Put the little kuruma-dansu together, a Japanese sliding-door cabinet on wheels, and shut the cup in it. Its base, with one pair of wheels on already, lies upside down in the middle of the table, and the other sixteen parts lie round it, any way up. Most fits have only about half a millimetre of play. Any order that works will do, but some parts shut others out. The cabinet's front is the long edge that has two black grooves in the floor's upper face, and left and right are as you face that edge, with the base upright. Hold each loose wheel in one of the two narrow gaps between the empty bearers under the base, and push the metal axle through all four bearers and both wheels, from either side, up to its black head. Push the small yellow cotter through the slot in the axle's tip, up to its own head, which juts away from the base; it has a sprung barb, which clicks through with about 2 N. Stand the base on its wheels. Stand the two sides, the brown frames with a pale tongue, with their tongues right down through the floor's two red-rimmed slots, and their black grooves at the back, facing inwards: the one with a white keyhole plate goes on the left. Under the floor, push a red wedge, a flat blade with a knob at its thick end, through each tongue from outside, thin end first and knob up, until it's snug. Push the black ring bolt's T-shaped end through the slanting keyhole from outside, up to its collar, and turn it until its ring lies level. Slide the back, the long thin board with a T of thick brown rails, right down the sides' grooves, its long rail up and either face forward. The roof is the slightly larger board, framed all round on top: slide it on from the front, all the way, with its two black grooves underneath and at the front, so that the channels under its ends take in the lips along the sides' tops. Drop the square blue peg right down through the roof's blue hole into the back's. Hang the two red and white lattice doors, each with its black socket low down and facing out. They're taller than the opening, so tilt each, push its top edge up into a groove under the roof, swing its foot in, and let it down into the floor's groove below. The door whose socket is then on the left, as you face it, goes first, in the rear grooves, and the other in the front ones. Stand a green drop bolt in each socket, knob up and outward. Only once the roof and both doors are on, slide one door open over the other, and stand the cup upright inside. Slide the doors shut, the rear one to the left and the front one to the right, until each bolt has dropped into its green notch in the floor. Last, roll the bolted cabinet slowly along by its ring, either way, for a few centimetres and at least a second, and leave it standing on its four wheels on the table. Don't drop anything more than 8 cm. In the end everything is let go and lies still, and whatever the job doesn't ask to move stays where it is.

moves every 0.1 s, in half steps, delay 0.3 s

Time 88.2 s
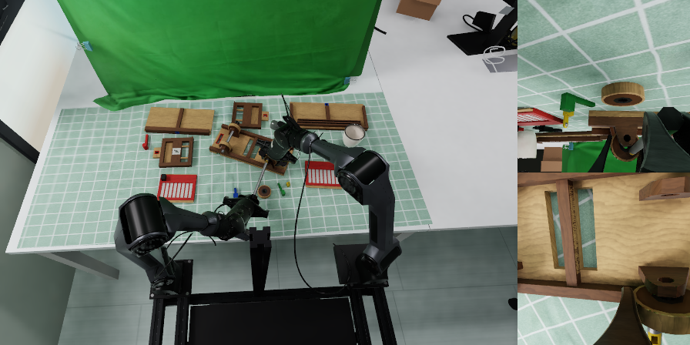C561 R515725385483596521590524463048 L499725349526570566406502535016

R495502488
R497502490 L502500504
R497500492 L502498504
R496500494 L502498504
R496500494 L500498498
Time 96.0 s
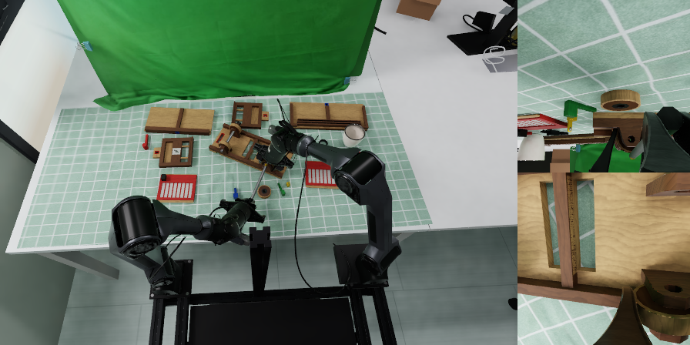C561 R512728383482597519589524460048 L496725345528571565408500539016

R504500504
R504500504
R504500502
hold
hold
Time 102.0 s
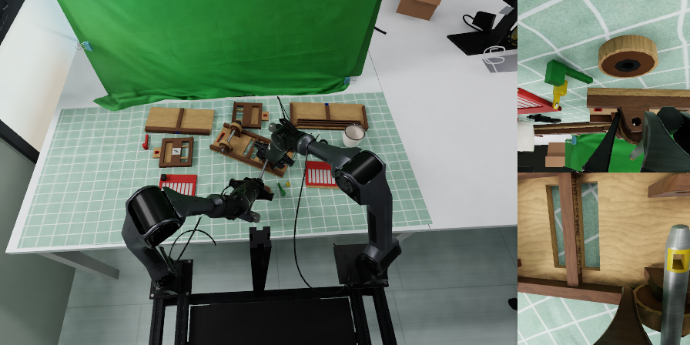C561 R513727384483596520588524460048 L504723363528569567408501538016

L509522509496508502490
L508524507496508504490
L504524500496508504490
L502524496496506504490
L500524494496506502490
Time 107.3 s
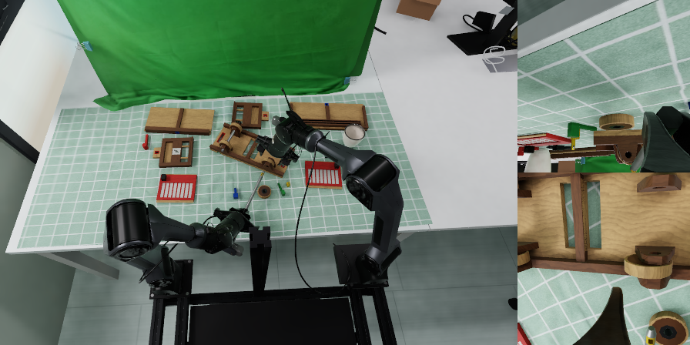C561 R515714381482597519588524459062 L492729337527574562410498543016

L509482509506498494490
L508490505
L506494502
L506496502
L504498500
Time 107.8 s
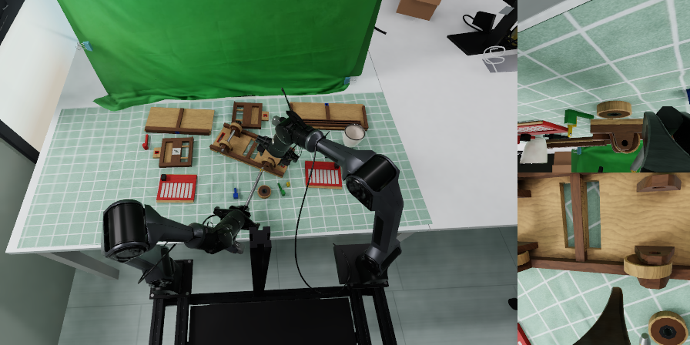C561 R515714381482597519588524459062 L492726339528571565408499540016

hold
hold
hold
hold
L500502502492500503490
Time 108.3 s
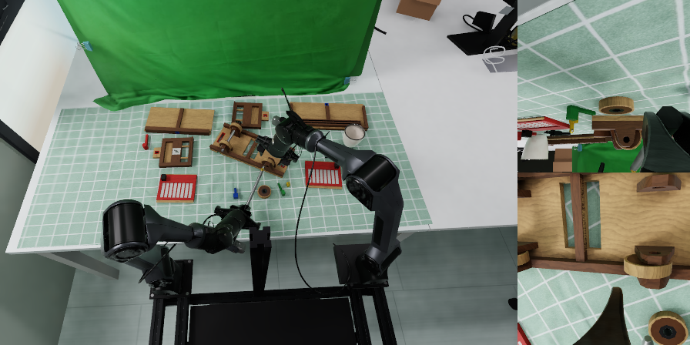C561 R515714381482597519588524459062 L493725339528570565409500540016

L502504504485502507490
L504506502479502508490
L502510498475502508490
L504512496475502508490
L506510496475502506490
L506510498475502506490
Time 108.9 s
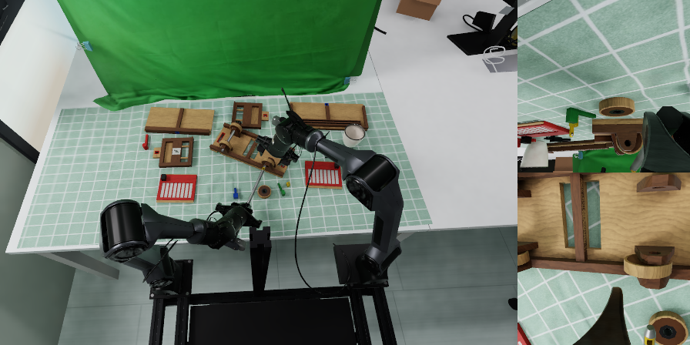C561 R515714381482597519588524459062 L493725341526576560409498541016

L508512499473502506490
L508512497482502503490
L507510492488502501490
L504510494494502500490
L504508496
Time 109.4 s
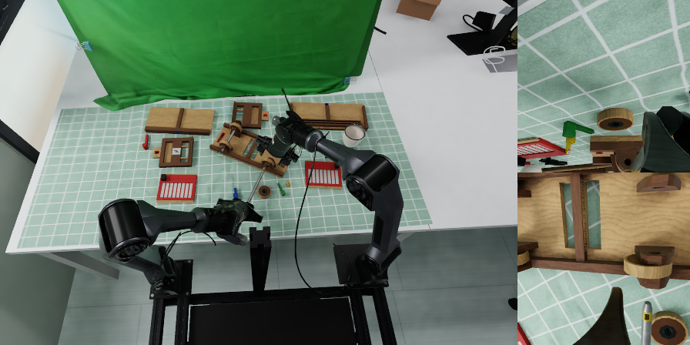C561 R515714381482597519588524459062 L493726341521585549409499541016

L506508498
L504508498
L506504498
L506502498
L504500498
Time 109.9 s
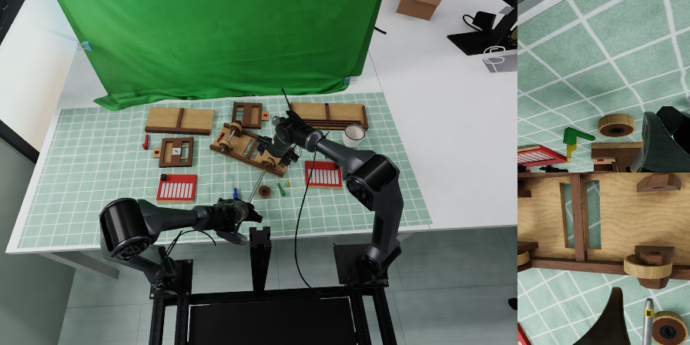C561 R515714381482597519588524459062 L493726341520586547409498541016

hold
hold
hold
L502500506
L505500510
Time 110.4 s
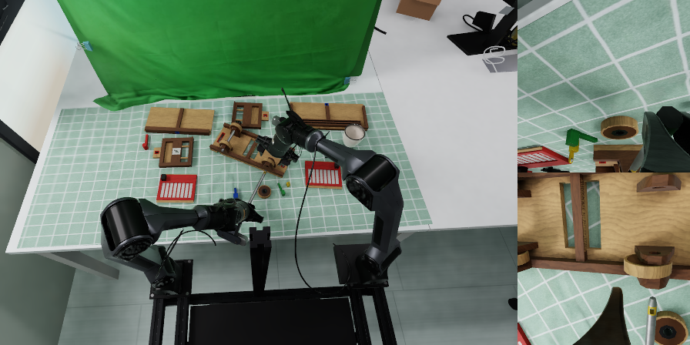C561 R515714381482597519588524459062 L494727341521586547409500542016

L507502515
L507502515
L505500512
L503500510
L503500508
L503500508
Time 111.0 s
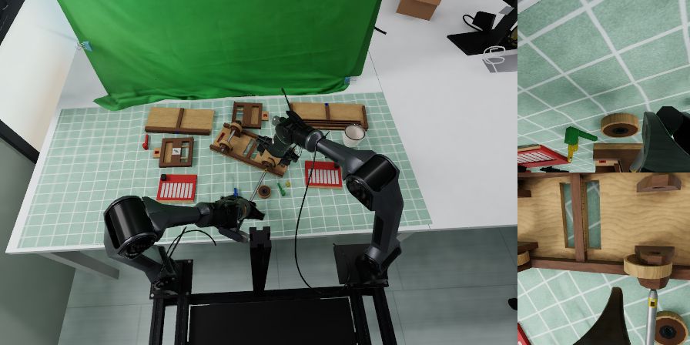C561 R515714381482597519588524459062 L495727343521586547409500542016

L503500508
L503500508
L503500508
L503500508
L504500506
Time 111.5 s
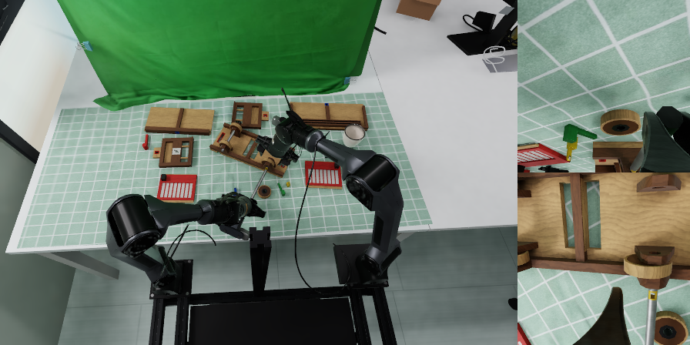C561 R515714381482597519588524459062 L496727345521586546409500542016

hold
hold
hold
hold
R496514506495500490500
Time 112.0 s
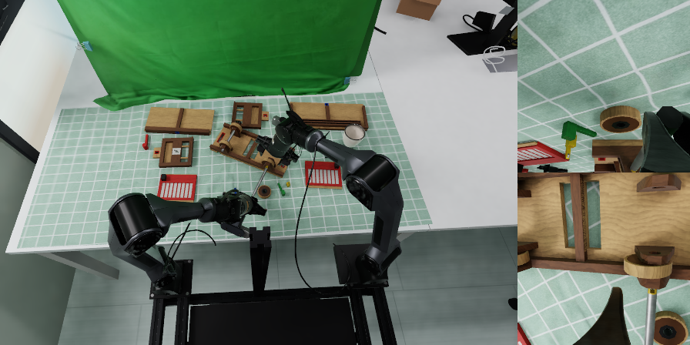C561 R515714381482597519588524460062 L496727346521586547409500542016

R489526509490500479500
R489540511486502471500
R492550505483502467500
R498550504486504477500
R502546502491504487500
R504536498494502494500
R504530502
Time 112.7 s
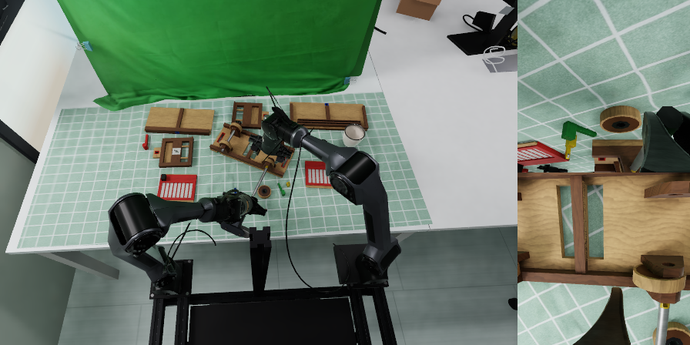C561 R511719384497599513591508460062 L496727346521586547409500542016

R502528502
R502530504
R502528504
R504528502
R504530502
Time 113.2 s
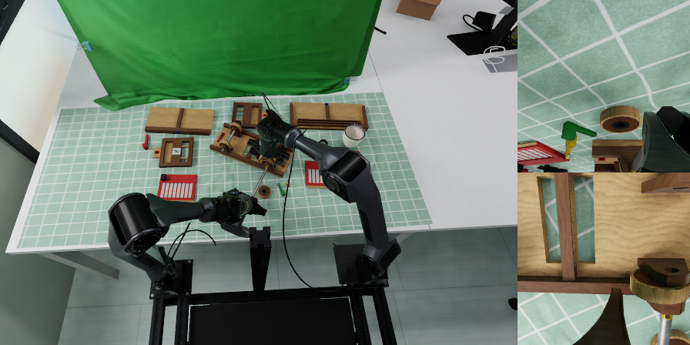C561 R512723383500599511591505460062 L496727346521586547409500542016

R504530500
R506528500
R506524500
R506520500
R506518500
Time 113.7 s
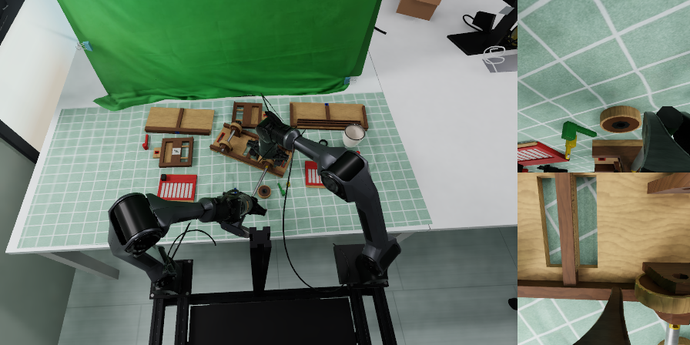C561 R511725384499599511591505460062 L496727346521586547409500542016

R506518500
R506518500
R506514500
R504510500
R502504502
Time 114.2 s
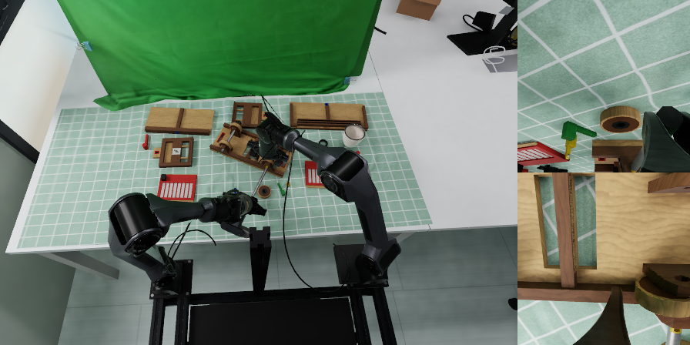C561 R511727384499599511591505460062 L496727346521586546409500542016

hold
hold
hold
hold
R500498500502500500495
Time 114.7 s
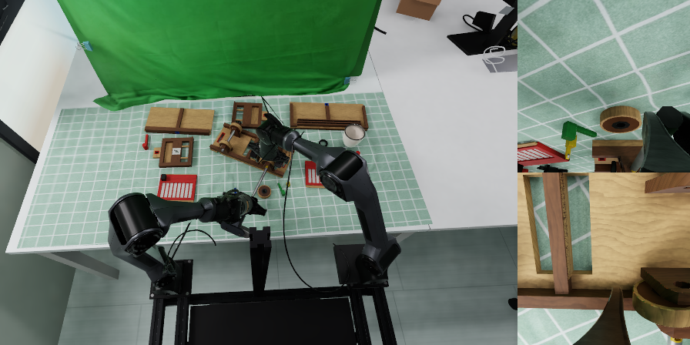C561 R512728384500599510591504459062 L496727346521586546409500542016

R500498500502500500495
R500498500500500500494
R498498498500500500494
R498498498500500500494
R498498498500500500494
R498498498500500500494
R498498498500500500494
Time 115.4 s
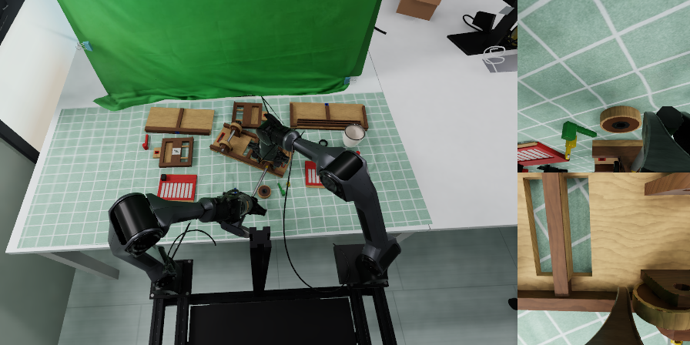C561 R512728384500599511591504459053 L496727346521586546409500542016

R498498498500500500494
R498498498500500500495
R500498500500500500495
R500498500500500500507
hold
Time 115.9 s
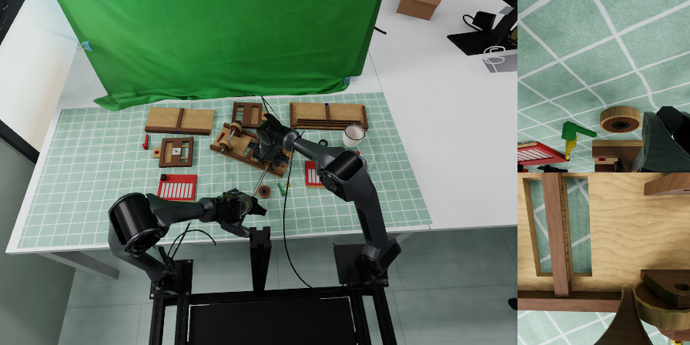C561 R512728384500599511591504458048 L496727346521586546409500542016

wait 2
R502496500
R504494498
R506492498
R506490496
R508492495
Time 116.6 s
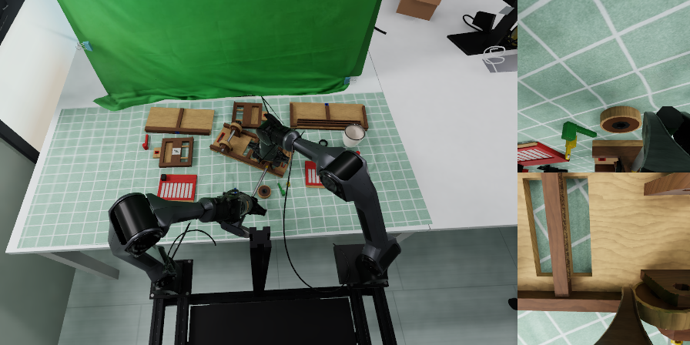C561 R512728384500599511591505458048 L496727346521586546409500542016

R510494495
R508496495
R506498496
R506500496
R504502496
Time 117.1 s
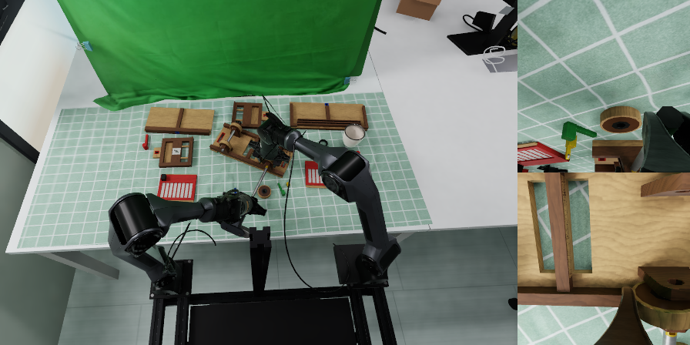C561 R512726384500599512591505458048 L496727346521586546409500542016

R504502498
R504502498
R504502498
hold
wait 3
R502498500 L500498500500498498490
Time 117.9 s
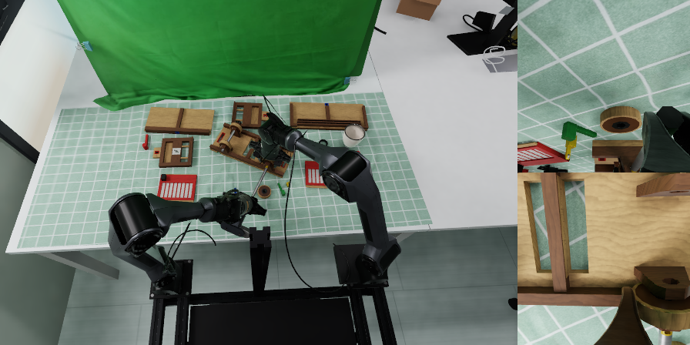C561 R513726383500599512591505458048 L496727346521586546409500542016

R502500498 L498498500
L500498504
L502498506
L503498508
L505498510
L505498512
L505498512
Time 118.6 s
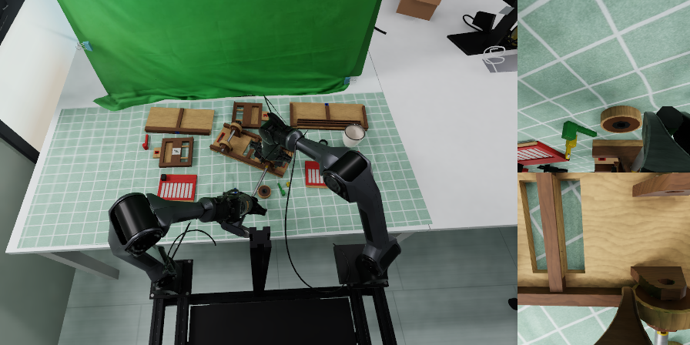C561 R514726383500599511591504458048 L497727347521586546409500542016

L505498512
L505498512
L505498514
L507498515
L507498515
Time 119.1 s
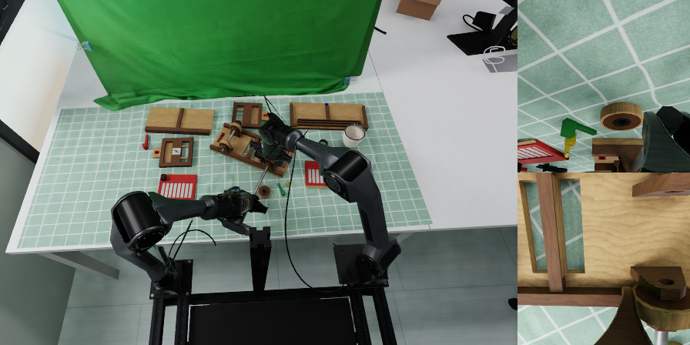C561 R514726383500599511591504458048 L497727349522586546409500542016

L505498514
L505498514
L505498514
L507498515
L507498517
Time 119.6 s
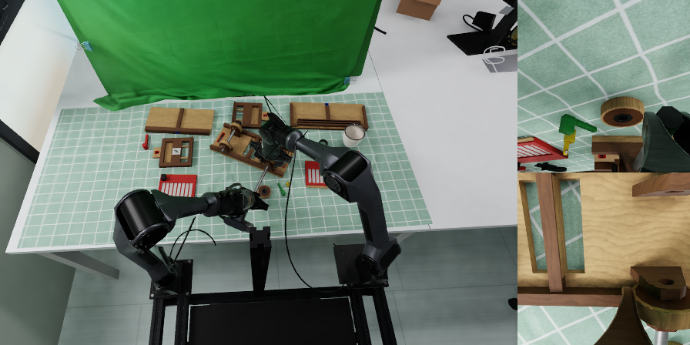C561 R514726383500599511591504458048 L498727351522586546409500542016

L507498515
L507498517
L507498517
L505498514
L503498510
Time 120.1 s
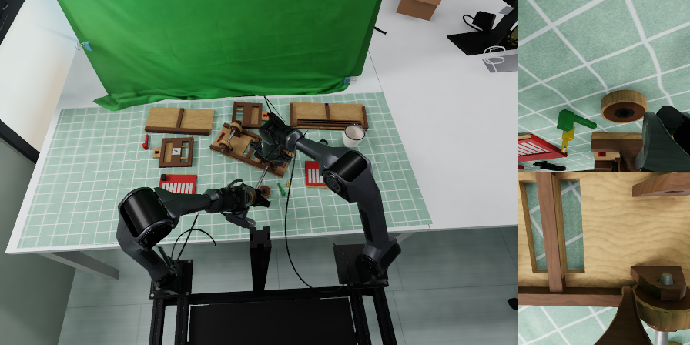C561 R514726383500599511591504458048 L500727353522586546409501541016

L502498506
L502498504
L502498504
L502498504
hold
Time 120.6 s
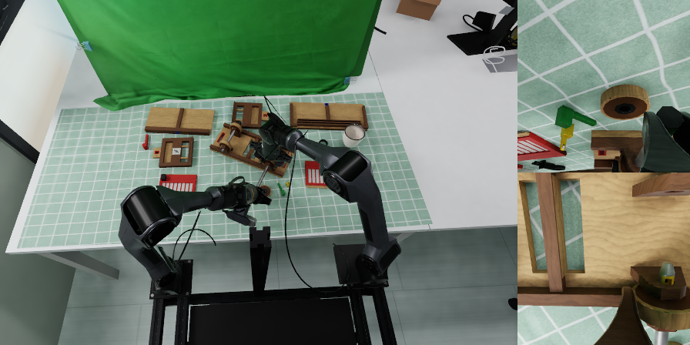C561 R514726383500599511591504458048 L500727355522586546409501541016

hold
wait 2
L500498500502500500509
hold
L498498500506500498500
L496500500510500495500
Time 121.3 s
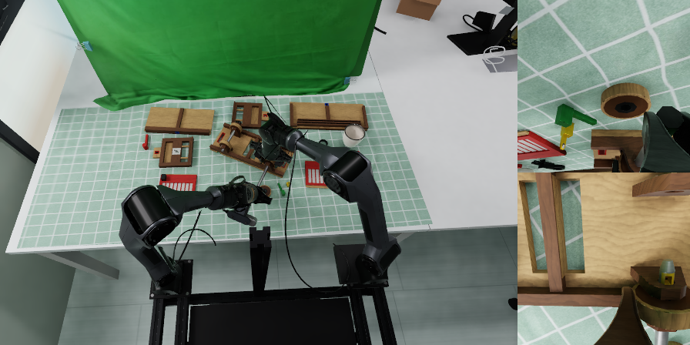C561 R514726383500599511591504458048 L501727355522586546409501541016

L496500500517498491500
L498498500521498490500
L498494500523498488500
L500494500523498486500
L500494500521498488500
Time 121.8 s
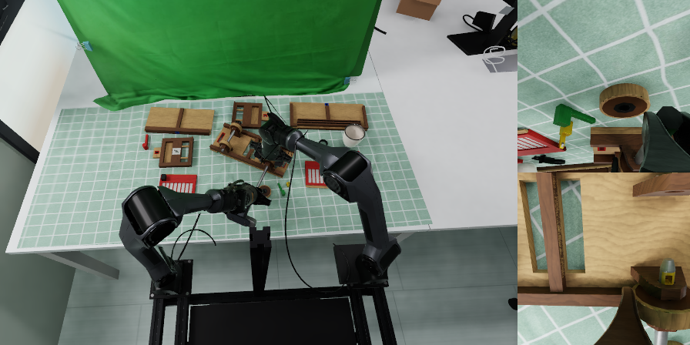C561 R514726383500599511591505458048 L501727355523582551409500541016

L498494500515498493500
L498494500508500497500
L496496500
L496496500
L496496500
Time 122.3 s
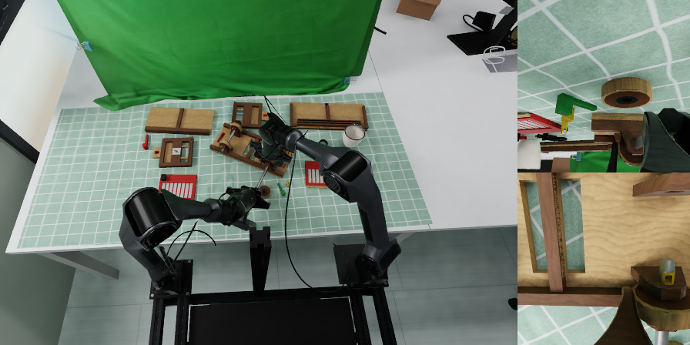C561 R514726383500599511591505458048 L501727355529574561409502541016

L496496500
L498496500
hold
hold
hold
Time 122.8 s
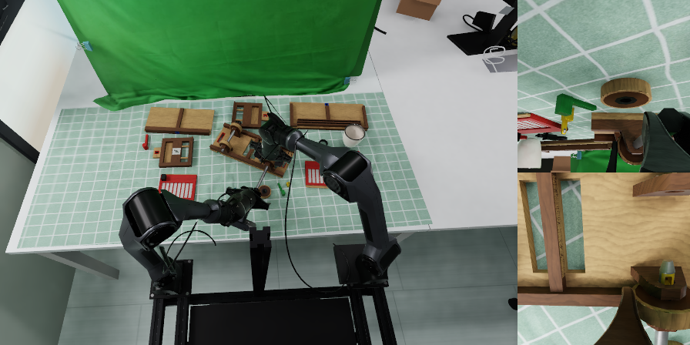C561 R514726383500599511591505458048 L501727355529573562409501541016

hold
hold
hold
L500500502500498500490
hold
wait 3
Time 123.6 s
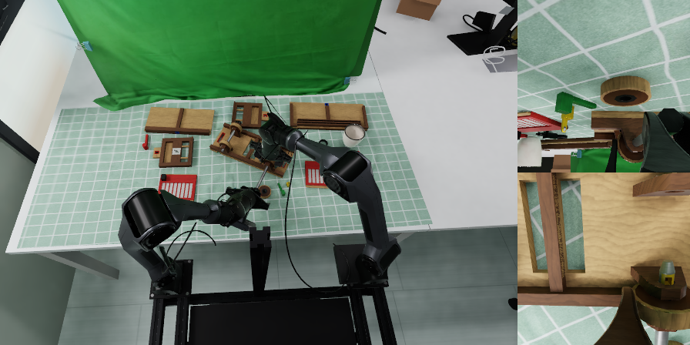C561 R514726383500599511591505458048 L501727355529573562409501541016

L502500506502500502490
L505500512504500504490
L507500517504500506490
L509500519504498506490
L509500519504498506490
L508500521
L507498519
